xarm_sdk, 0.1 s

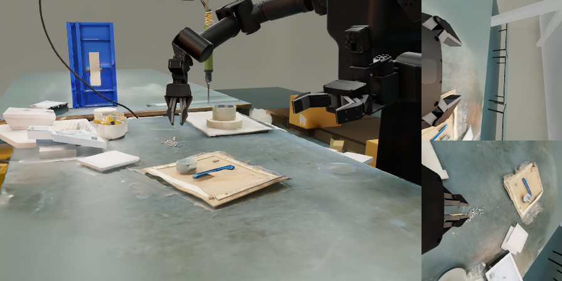R 506 -263 70, 22 49 -84, 92 -39 1, 23. L 429 400 201, 95 19 -25, 19 -98 1, 107. Camera 860 1074 346, -32 -91 -24, -94 33 0
right.set_servo_cartesian([506.5, -263.1, 70.2, 179.6, -32.6, 67.1])
right.set_gripper_position(187)
left.set_servo_cartesian([428.7, 399.7, 200.6, 177.7, -75.5, 13.4])
left.set_gripper_position(850)

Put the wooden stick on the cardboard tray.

right.set_servo_cartesian([506.2, -280.3, 63.2, 180.3, -33.1, 67.8])
right.set_gripper_position(197)
